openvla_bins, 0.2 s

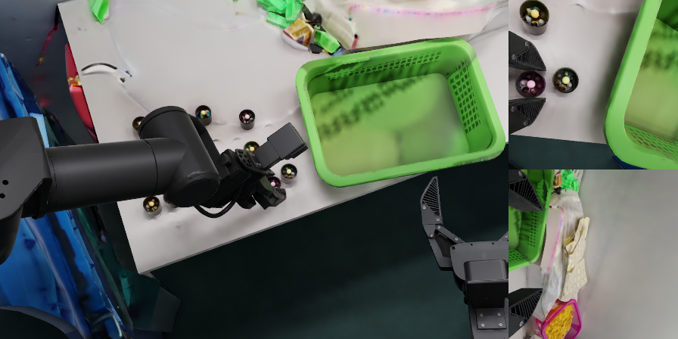R 301 5 742, 7 -88 47, 94 -10 -32, 90. L 36 29 1032, 36 7 93, 52 81 -27, 35. Camera 1015, 0 -31 -95

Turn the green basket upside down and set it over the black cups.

128 131 142 131 143 118 192 127 122 107 127 127 128 88
